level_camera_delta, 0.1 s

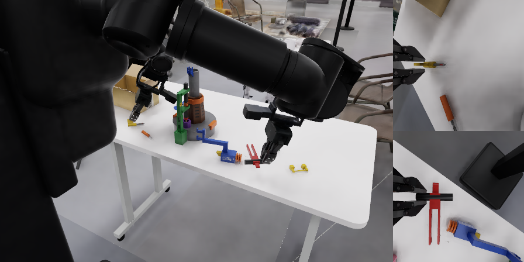R 219 563 754, -25 97 -3, -8 1 100, 16. L -264 585 1072, -49 87 -8, 16 0 -99, 14. Camera 631, 0 52 85, 100 1 0

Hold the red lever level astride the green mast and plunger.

R472477504500504500484 L499489501501500493501
